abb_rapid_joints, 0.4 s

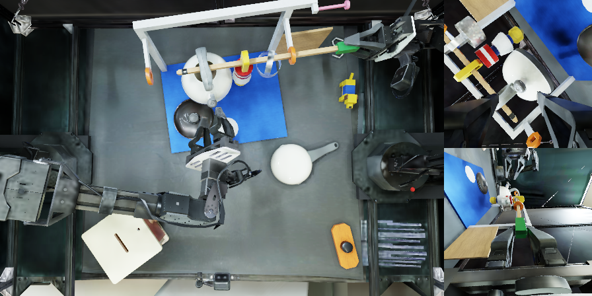R joints -96 7 41 81 99 132, 272 -277 226, -14 99 1, 1 0 100, 20. L joints -11 24 0 67 87 9, 116 19 196, 93 -7 -37, -25 61 -75, 50. Camera 3 -10 870, 6 1 -100, 0 -100 -1
T_ROB_R: MoveAbsJ [-96.3,7.5,40.9,80.7,99.2,131.8], vmax, fine, tool0;
T_ROB_R: g_MoveTo 19.9;
T_ROB_L: MoveAbsJ [-11.2,24.1,-0.1,67.4,87.4,9.2], vmax, fine, tool0;
T_ROB_L: g_MoveTo 49.5;

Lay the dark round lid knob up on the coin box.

T_ROB_R: MoveAbsJ [-89.4,7.1,41.2,85.2,95.7,132.2], vmax, fine, tool0;
T_ROB_R: g_MoveTo 7.4;
T_ROB_L: MoveAbsJ [-13.1,22.9,4.8,67.6,83.9,-14.1], vmax, fine, tool0;
T_ROB_L: g_MoveTo 52.3;
